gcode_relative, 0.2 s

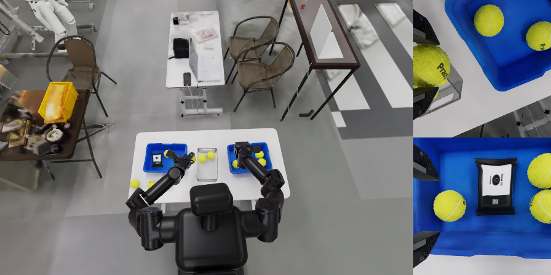R 492 -247 113, -1 0 -100, -100 -1 1, 74. L 502 98 162, 43 -18 -88, 72 -51 46, 62. Camera -81 14 1602, 46 -2 -89, -6 -100 0

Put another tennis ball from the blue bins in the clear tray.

T1 G91 G1 X-0.6 Y0.2 Z-0.1 A0.1 B0.2 C0.1 S75.4
T2 G91 G1 X0.5 Y-0.4 Z0.2 A0.0 B0.0 C0.0 S50.8
